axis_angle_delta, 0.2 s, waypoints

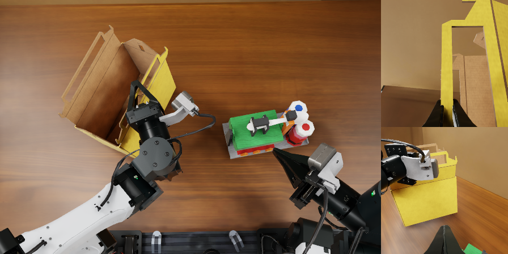R 163 -141 338, 69 70 -17, 72 -70 2, 0. L 316 129 305, 95 33 2, 5 -11 -99, 9. Camera 28 21 917, 31 0 -95, -1 -100 0

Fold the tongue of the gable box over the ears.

right position: 0.0 0.0 0.0; rotation: -0.27 -0.96 -0.01 0.1
left position: -0.8 -0.7 -2.1; rotation: 0.92 0.38 0.09 6.7; gripper: 0.0
